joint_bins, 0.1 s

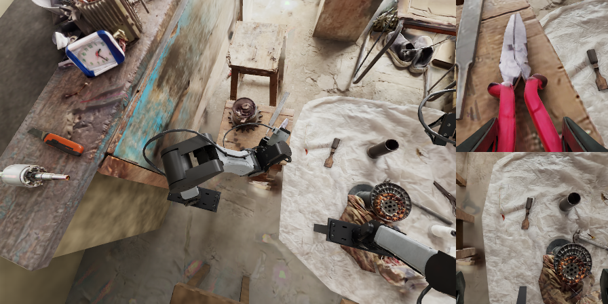R joints -12 77 99 -84 -5 -11, 276 -352 311, 49 -1 -87, 0 -100 2, 98. L joints -56 102 39 16 -28 -26, 284 25 24, 73 -25 -64, -33 -95 -1, 46. Camera -16 73 786, 27 17 -95, 23 -97 -11

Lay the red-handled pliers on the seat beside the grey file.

128 128 128 128 128 128 255 128 128 128 128 128 128 7
